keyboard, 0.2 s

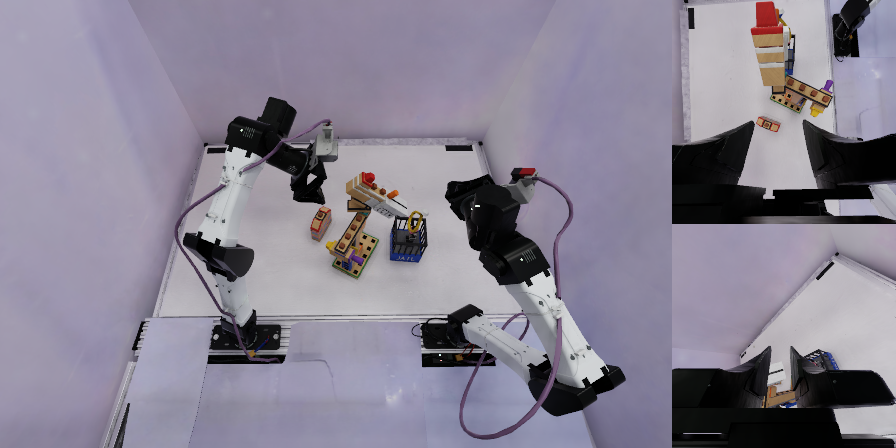R 282 600 453, 17 24 96, 67 68 -29, 30. L -43 620 474, 78 62 -1, -3 2 -100, 74. Camera 953, -2 86 51, 100 2 0

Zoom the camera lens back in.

esc
